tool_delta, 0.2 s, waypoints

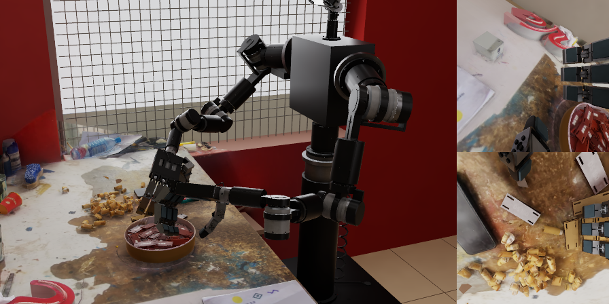R -233 845 1800, -30 87 38, 66 -9 74, 114, tips -112 -40 144, -158 -169 126, -136 -196 130, -109 -214 123. L -109 737 1347, -12 92 -38, -97 -19 -13, 58, tips -112 60 135, -120 128 137, -94 145 136, -70 163 128. Camera 887, 0 34 94, 100 0 0

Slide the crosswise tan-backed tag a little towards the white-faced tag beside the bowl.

R500500500500500500500t500500500i500500500m501501500r500501500 L500500500500500500499t500501499i500500500m500500500
